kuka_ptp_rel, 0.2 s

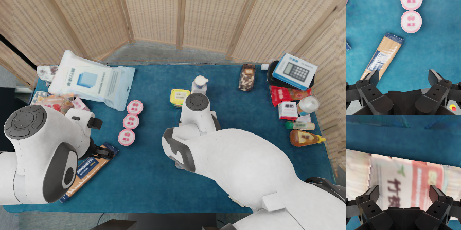R joints 28 23 -7 -132 4 153 56, 483 -71 25, -3 -2 -100, -99 -12 3, 85. L joints 10 -34 -9 -160 -6 126 -32, 338 254 232, 0 0 -100, -13 -99 0, 85. Camera 243 -10 879, 36 3 -93, 7 -100 0

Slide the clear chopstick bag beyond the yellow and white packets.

R: PTP_REL {A1 -0.08, A2 0.35, A3 0.12, A4 -0.07, A5 -0.03, A6 0.51, A7 -0.01}
L: GRIP(85.0)
